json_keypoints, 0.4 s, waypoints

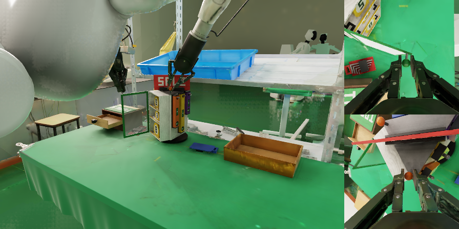R 400 -32 254, 4 51 -86, 38 -80 -46, 16. L 320 172 240, -24 -41 -88, -97 7 23, 16. Camera -435 -534 422, 82 49 -28, 51 -86 0
{"right": {"points": [395.3, -94.1, 356.4, 393.4, -18.0, 261.9, 407.2, -46.8, 245.3]}, "left": {"points": [348.4, 221.4, 345.5, 302.1, 173.0, 244.3, 337.0, 170.7, 235.8]}}

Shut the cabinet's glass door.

{"right": {"points": [395.3, -94.0, 356.4, 393.6, -18.3, 261.7, 407.0, -46.3, 245.6]}, "left": {"points": [341.8, 192.8, 342.4, 293.9, 136.9, 246.5, 320.3, 141.9, 234.8]}}
